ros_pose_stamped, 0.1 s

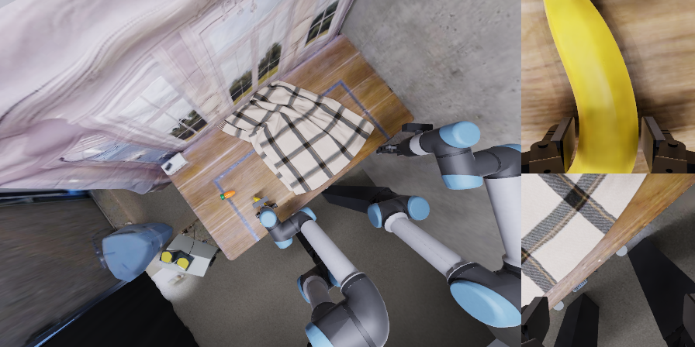R 328 -251 325, -1 0 -100, -67 -74 1, 85. L 434 352 25, 0 0 -100, -12 -99 0, 44. Camera 575 279 1095, 5 -3 -100, -62 -78 0
right_pose: {position: {x: 0.3284, y: -0.2512, z: 0.3245}, orientation: {x: 0.933, y: -0.359, z: -0.005, w: 0.004}}
right_gripper: {position: 0.0849}
left_pose: {position: {x: 0.4343, y: 0.3515, z: 0.0251}, orientation: {x: 0.998, y: -0.061, z: 0.001, w: 0.002}}
left_gripper: {position: 0.0438}

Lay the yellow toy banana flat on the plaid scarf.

right_pose: {position: {x: 0.3283, y: -0.2512, z: 0.3245}, orientation: {x: 0.933, y: -0.359, z: -0.005, w: 0.004}}
left_pose: {position: {x: 0.4342, y: 0.3515, z: 0.0254}, orientation: {x: 0.998, y: -0.061, z: 0.002, w: 0.002}}
left_gripper: {position: 0.0035}
